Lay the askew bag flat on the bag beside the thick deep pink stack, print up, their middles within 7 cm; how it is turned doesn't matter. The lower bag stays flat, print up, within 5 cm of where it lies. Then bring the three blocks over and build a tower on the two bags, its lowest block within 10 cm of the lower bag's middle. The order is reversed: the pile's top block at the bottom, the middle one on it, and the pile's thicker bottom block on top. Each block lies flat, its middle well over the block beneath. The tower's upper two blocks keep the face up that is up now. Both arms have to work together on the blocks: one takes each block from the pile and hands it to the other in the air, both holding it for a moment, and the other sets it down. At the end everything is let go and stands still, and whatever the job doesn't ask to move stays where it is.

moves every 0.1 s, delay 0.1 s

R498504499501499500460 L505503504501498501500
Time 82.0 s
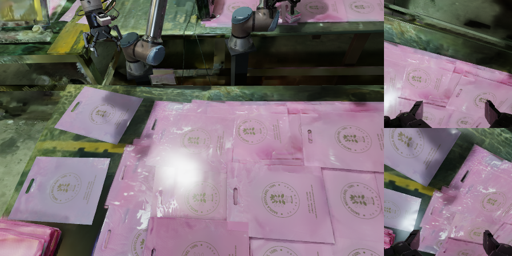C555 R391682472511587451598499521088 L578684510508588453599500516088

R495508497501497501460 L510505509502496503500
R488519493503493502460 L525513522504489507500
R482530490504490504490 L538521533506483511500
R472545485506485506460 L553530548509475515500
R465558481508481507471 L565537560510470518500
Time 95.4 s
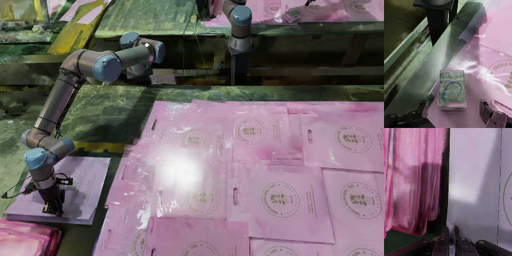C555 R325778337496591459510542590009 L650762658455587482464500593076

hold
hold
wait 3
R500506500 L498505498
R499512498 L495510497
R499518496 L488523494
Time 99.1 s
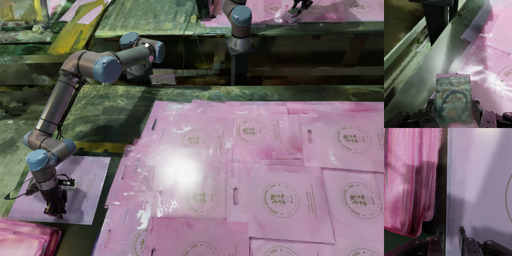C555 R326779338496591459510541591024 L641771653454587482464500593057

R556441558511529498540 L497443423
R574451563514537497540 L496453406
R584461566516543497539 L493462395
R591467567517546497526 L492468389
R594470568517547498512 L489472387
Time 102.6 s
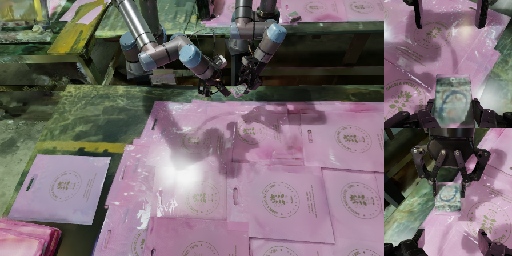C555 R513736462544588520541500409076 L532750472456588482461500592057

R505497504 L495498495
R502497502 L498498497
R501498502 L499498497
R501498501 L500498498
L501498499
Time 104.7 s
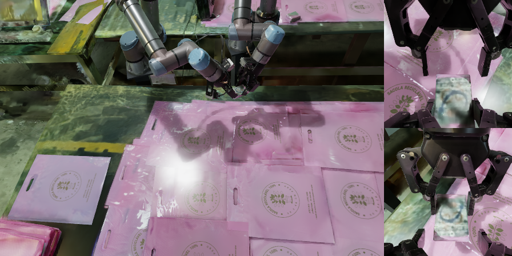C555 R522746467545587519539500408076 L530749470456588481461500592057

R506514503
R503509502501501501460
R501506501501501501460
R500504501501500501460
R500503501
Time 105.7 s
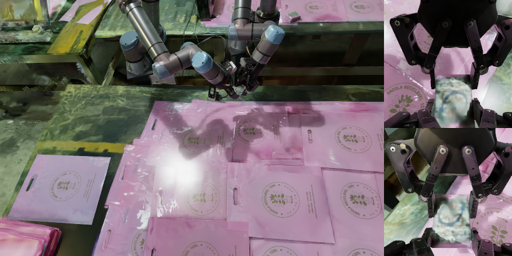C555 R524750467545587519539500408057 L530750470456588481461500592057

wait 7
L500499500500500500520
L499499500500500500520
L500499500500500500520
L500499500500500500520
L500499500500500500519
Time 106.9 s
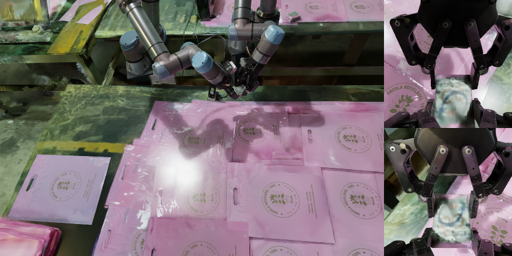C555 R524750468544588519539500408057 L530750470456588481461500592066

hold
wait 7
R495499497 L504495502
R491499495 L508490503
R477500490 L522479511
R465500485 L534469519
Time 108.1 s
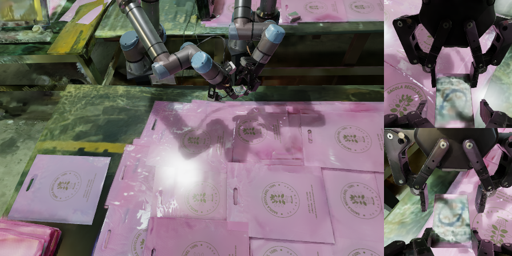C555 R523750467545588519539500408057 L531748470456588481461500592076

R447502478500503500490 L552469535
R433503472500506500490 L566472549
R421505468500513500490 L576480562
R414507465501520500490 L582488572
R410509463500526500490 L584494577
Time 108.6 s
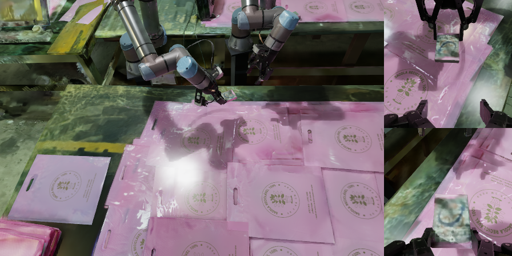C555 R506751460545588517534500406057 L547740481456588481461500592076

R408510463500529500490 L585497579
R407511462500531500490 L584499581
R406512462500532500490 L584500583
R405512462500532500490 L582501585
R405512462500533500490 L580501586
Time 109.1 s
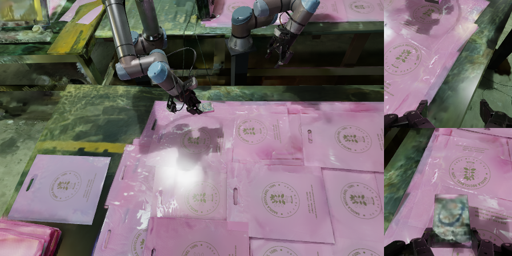C555 R479753449548588503505500400057 L573739503456588481461500592076

R405512463500533500490 L578502588
R405512463501533500490 L576503590
R405512463501533500490 L574503591
R404512463501533500490 L572504593
R404513462500533500490 L570506595
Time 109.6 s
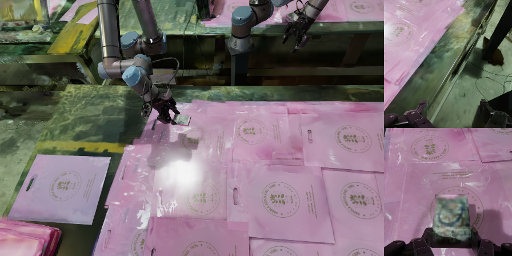C555 R450757438546587486471500404057 L598739529456588481461500592076

R404513462500533500490 L568507596
R404512462500533500490 L565509598
R404513462500532500490 L563510599
R404514463501532500490 L559512602500501501500
R404514463501532500490 L556514603
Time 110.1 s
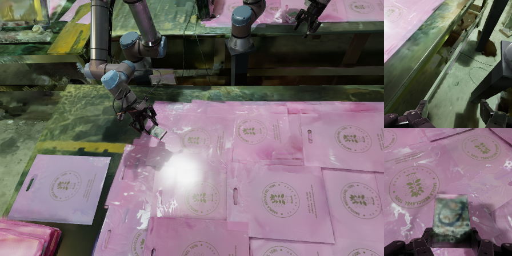C555 R421760427539587471441500419057 L619741557456588481461500592076

R404514463501533500490 L551517605
R404514463500533500490 L547519607
R404513462500533500490 L542522609
R403513462500533500490 L538524610
R403513462500533500490 L533526611
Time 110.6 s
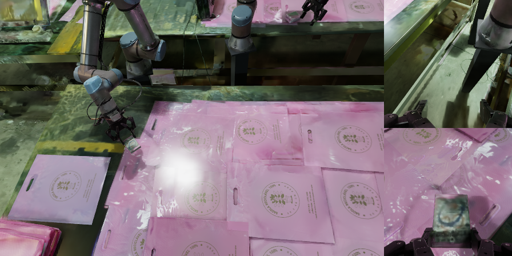C555 R393763416527588460417500444057 L635746588455588482462500592076

R403513462500533500490 L529528611
R403514462500533500490 L525530612
R403514462500533500490 L522532612
R404514463500532499490 L520533612
R405513463500532499490 L520533612
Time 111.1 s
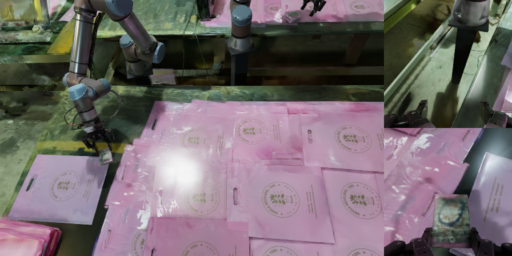C555 R364767405512587453403500475057 L645755621455587482462500592076

R414512467500529499490 L518531604
R423511470500526500490 L517529597
R440510477500520500490 L513523577
R455508483500515500490 L510519560
R471506489500510500490 L506513539
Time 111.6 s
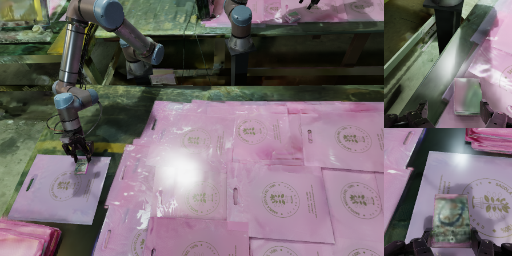C555 R339770396499587451400500503057 L651763651455587482462500592076

R483505493501506500490 L503508523
R491504496501503500490 L502505512
R495503498 L501503506
R498503499 L501502503
R499503500 L500501502
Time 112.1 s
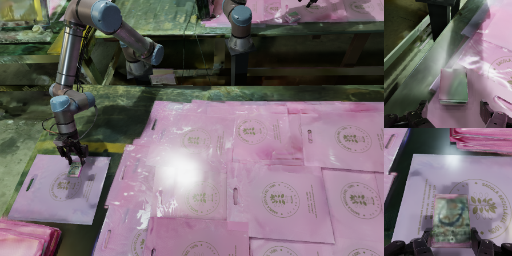C555 R334770393495587452400500510057 L652765658455587482462500593076

R499503500
R500502500
hold
hold
hold
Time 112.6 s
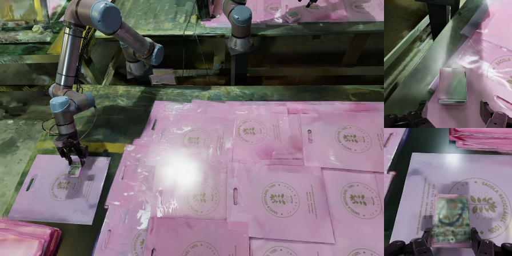C555 R333771393495588452401500510057 L652766658455587482462500593076

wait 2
R495500497 L498506498500501500500
R490501494 L495511497
R474503485 L488525494500502500500
R460505477 L482537491
R446510469 L480540491
R437515463 L479540491
R443525467 L482533492
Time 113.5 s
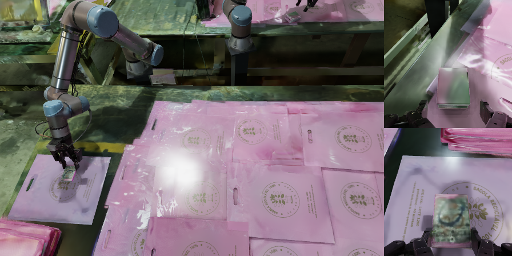C555 R325772388495588452401500510057 L649773657455588482463500593076

R453534473 L485527494
R468536482 L490518496
R481535489 L494511497
R489525494 L497506498
R495516496 L498504498
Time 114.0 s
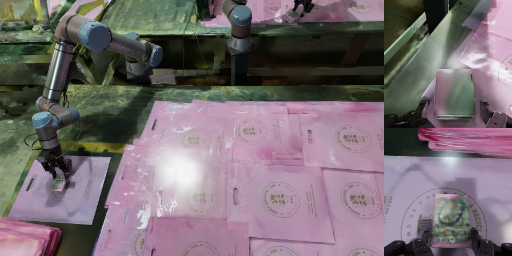C555 R312781381495588452401500510057 L645780656455588482464500593076

R497508498 L499502499500501500460
R499504499 L499501499500501500460
L499501499500501500460
L500500500
L500500500500500500460
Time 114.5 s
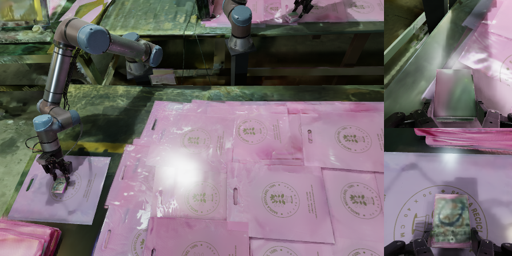C555 R311784381495588452401500510057 L644781655455587483464500593063

L500499500500500500460
L500499500500500500460
L500499500500500500460
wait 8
R500501500
R500502500
R500503500
R500504500
R500505500
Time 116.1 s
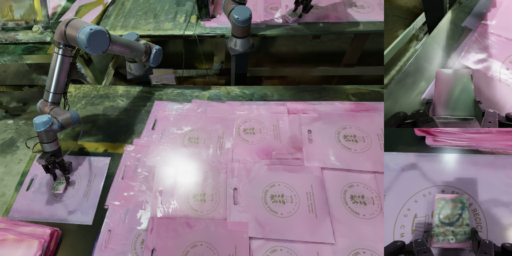C555 R311785381495588452400500510057 L644781655455587483465500593061

R500505500
R500504500
R500504500
R500504500
R500504500
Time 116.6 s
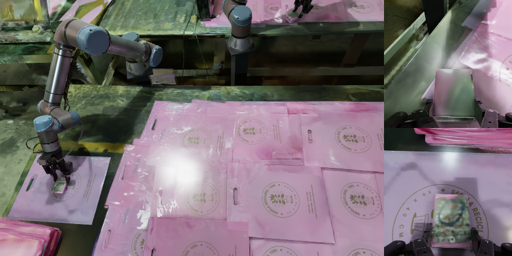C555 R311786381495588452400500510057 L644781655455587483465500593061

R500505500
R500505500
R500505500
R500505500
R500500500
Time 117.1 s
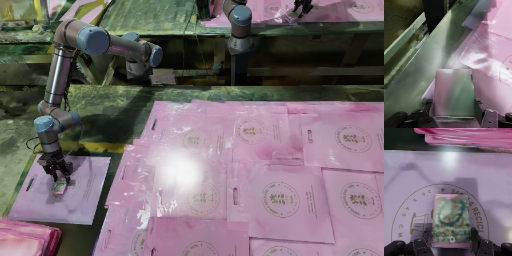C555 R311786380495588452400500510057 L644781655455587483465500593061

hold
R500499500
R500498500
R500497500
R500496499
R500496499
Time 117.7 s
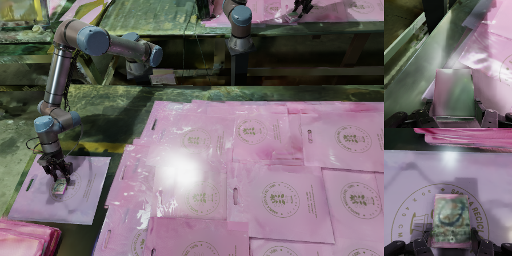C555 R311786380495588452400500510057 L644781655455587483465500593061

R500496499
R499496499
R499496499499500501517 L500493500
R499496499499500501517 L500486500
R499497499499500501517 L500466496
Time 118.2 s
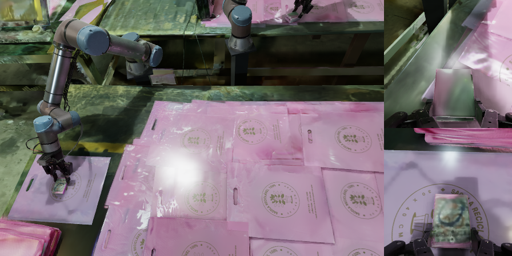C555 R311786380496588452400500510057 L644781655455587483465500593061

R500498499499500500517 L500448493
R501494503500500500515 L498438470
R501490507 L496434447
R504474516 L494441423
R506460525 L492449406
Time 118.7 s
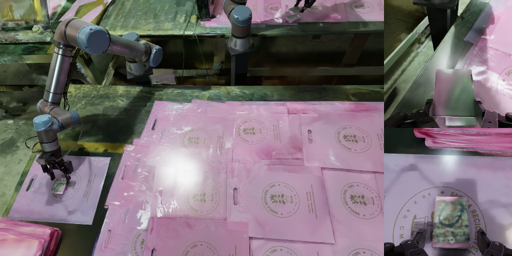C555 R311783381495587451401500510074 L644767649455587483464500593061

R522448535501494500506 L489458395
R539440543502488500506 L488463389
R562446546503479501506 L484468387500499500490
R580455546503472501506 L481470386
R593464545504467502500 L476474386
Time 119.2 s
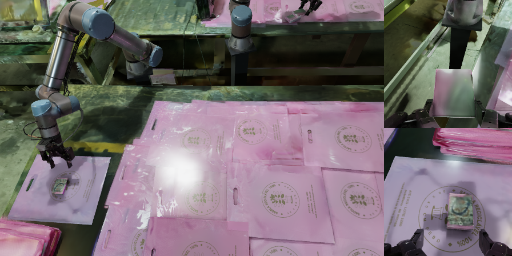C555 R319768390498588452400499501079 L641754618455588483464500593061

R602470543504464502500 L472476386
R605473543504463502500 L466480387
R607475542504463502500 L461483387
R608476542505463502500 L455487389
R608476542505463502500 L450490391500499500490
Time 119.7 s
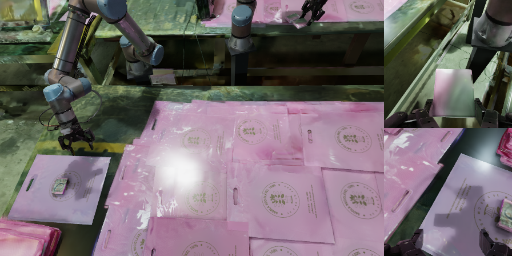C555 R345759401511590457405497469079 L633747588455588483464500593061

R608477543505463502500 L444493394
R608478543505462502500 L440495396
R608479543505462502500 L435497398
R608479543504462502500 L432499400
R608480544504462502500 L429500403
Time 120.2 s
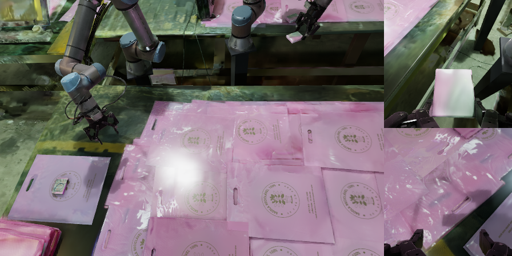C555 R381750414525592469426497432079 L615745552455588483463500593061

R608481544504462502500 L426501405499499500490
R608482544504465500500 L422502408
R608483543503467499500 L420503410
R608483543502470498500 L416504413
R608484543501472497500 L414504415
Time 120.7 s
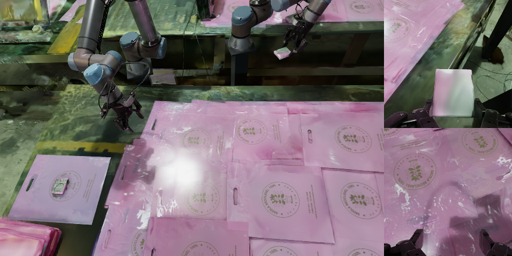C555 R413745426532593484456499410079 L593745524456588482462500593061

R609485543501473496500 L411505418
R609486543501474495500 L409506420
R609488543501474495500 L407507422
R609489543501474495500 L407507423
R609490543501474495500 L406508424
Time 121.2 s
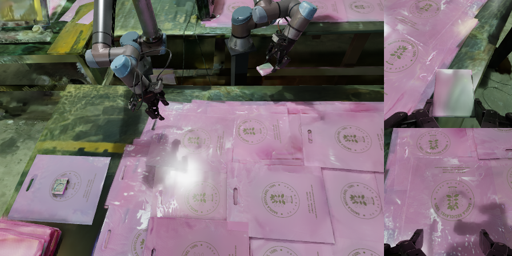C555 R446740438539592494483501401079 L567747500456588482462500592061

R609492543501474495500 L406506423500499501490
R609493543501474495500 L412506429
R609493543501474495500 L418506434
R609493543501474495500 L434505448
R608493543501475495500 L449503459
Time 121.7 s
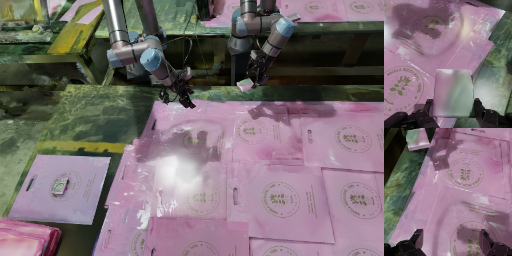C555 R479736450544590505510501401079 L540749478455588482461500592061

R601494540501477496500 L466502474
R593495537501478496500 L480501484
R573497530501483497500 L489500491
R556498524501487498500 L494500495
R536500516501491498500 L497499497
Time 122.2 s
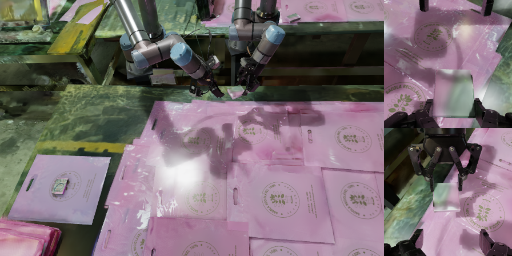C555 R508734460545588516533500406079 L530750470455587482461499592061

R522501510501495499500 L498499498
R512502505501497500500
R506503503
R503503501
R502503501
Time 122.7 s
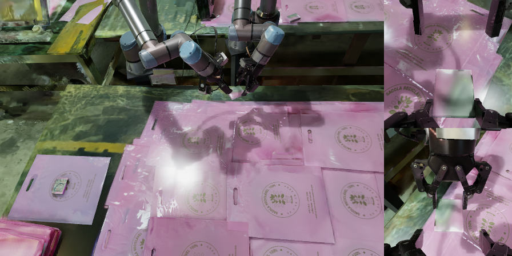C555 R515733463545587519539500408079 L530750470455587481461500592061

R501503500
R500502500
hold
hold
hold
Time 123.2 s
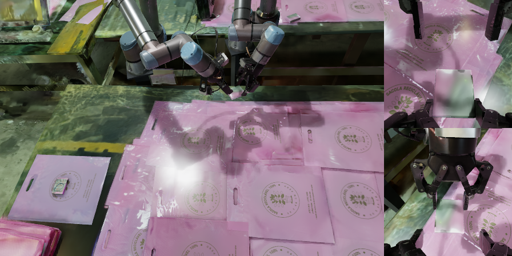C555 R515734464545587519539501408079 L530750470455587481461500592061

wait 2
R502506501
R504512503
R510526506
R516540509
R519543510
R519543510
R517536509
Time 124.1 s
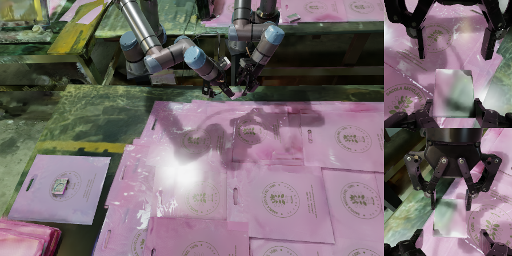C555 R518742465545587519539500408079 L530750470455587481461500592061

R514529508
R509520505
R506512504
R503507502500500500460
R502504502500500500460
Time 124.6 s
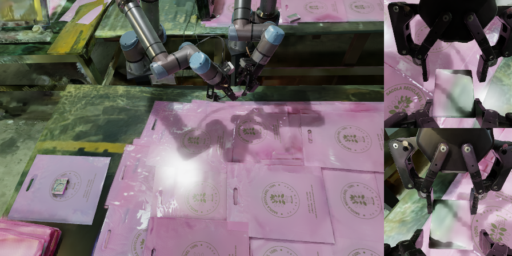C555 R522750467545587519539500408079 L530750470455587481461500592061

R501502501500500500460
R501502501
R500501501500500500460
R500501500500500500460
R500501500500500500460
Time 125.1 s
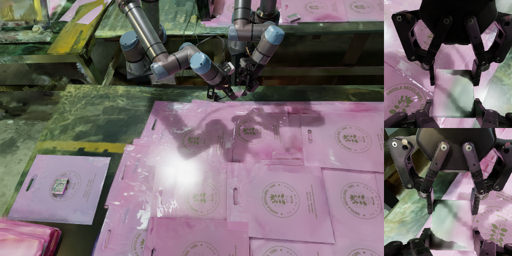C555 R522750467545587519539500408061 L530750470455587481461500592061

R500501500500500500460
hold
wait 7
L500500500500500500519
L500500500500500500519
L500500500500500500519
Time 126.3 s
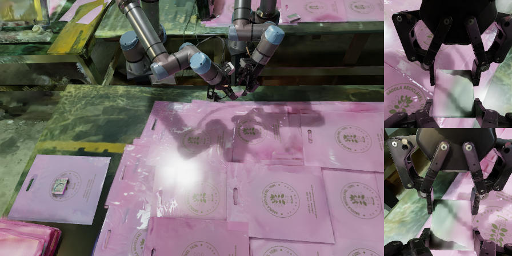C555 R522750467545587519539500408061 L530750470455587481461500592061

L500500500500500500519
L500500500500500500518
hold
hold
hold
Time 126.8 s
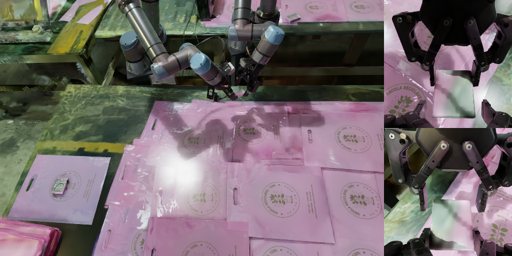C555 R522751467545587519539500408061 L530750470455587481461500592080

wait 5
R496499498 L504495502
R491499496 L508490504
R477500490 L522479512
R465499485 L534468519
R447499477500503499490 L552468535
R433500471500505499490 L566470549
R421502466500513499490 L577479561
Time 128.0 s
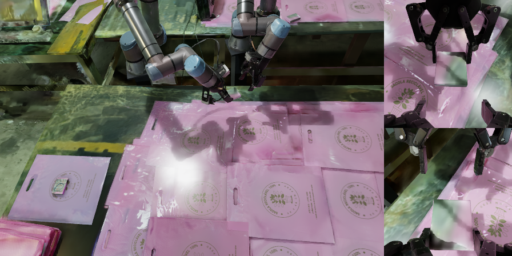C555 R514751464545587519538500408061 L538744474455588481461500592080

R414504464500520500490 L582487571
R410506462499526500490 L585492576
R408507461499530500490 L585495579
R406508461499531500490 L585497581
R405508461499532500490 L584498582500501500500
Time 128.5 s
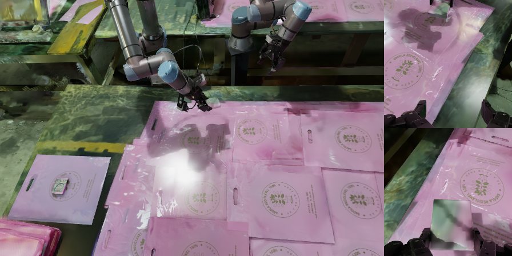C555 R489753453548587509519500402061 L563739494455588481461500592080

R405508461500532500490 L582499584
R405508461500533500490 L580500586
R405508461500533500490 L578501588
R404508461500533500490 L576501589
R404508461500533500490 L575502591
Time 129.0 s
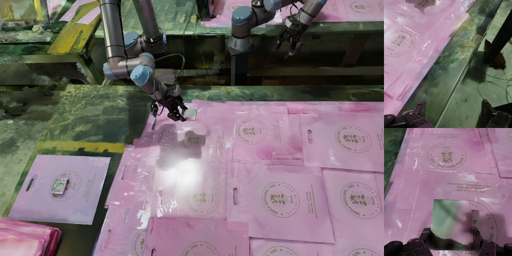C555 R461755442549587493485500401061 L588739519455588482462500592080

R404508461500533500490 L573503592
R404508461500533500490 L571505594
R404509461499533500490 L569506596499501501500
R404509461499533500490 L566508598
R404509461499533500490 L563509600
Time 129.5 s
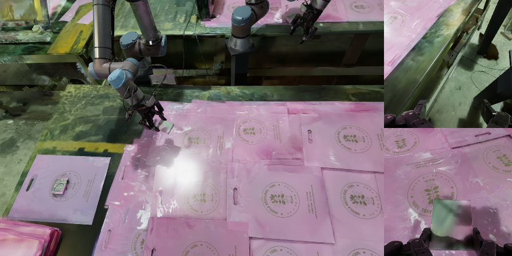C555 R432758430543587477453500412061 L611741546455588482462500593080

R403510462500533500490 L559512602
R403510462500533500490 L556514603
R403510462500533500490 L551518605
R403510462500533500490 L547521606500501500500
R403509461500533500490 L542524608
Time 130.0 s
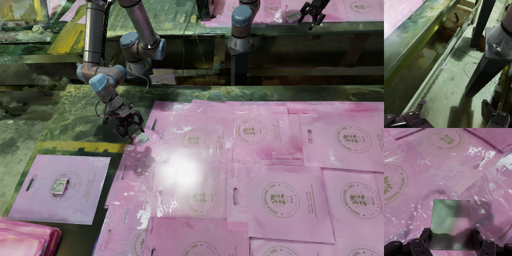C555 R404761419533587463426500433061 L629744576455587482463500593080

R403509461500533500490 L538527609
R403509461500533500490 L533530610
R403509461500533501490 L530532610
R403509461500533501490 L526534611
R402510461500533500490 L524535611
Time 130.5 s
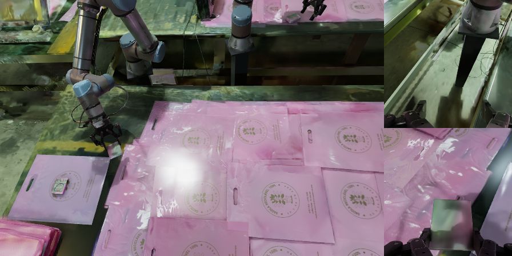C555 R375764408519587455408500462061 L641753608455587482463500593080

R403510462500532500490 L522536611
R404509463500532500490 L521537611
R413508466500529500490 L519535604
R422507470500526500490 L517533596500501500500
R439506476500520500490 L514526577
